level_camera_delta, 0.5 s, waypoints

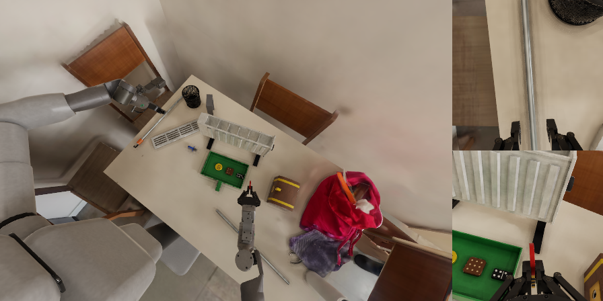R 99 722 38, 15 32 94, 98 -17 -10, 5. L -340 809 445, 19 95 25, 80 -1 -60, 30. Camera 871, 0 96 27, 100 0 0

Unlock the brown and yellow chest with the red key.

R530527507453461477495 L500500500500500500499
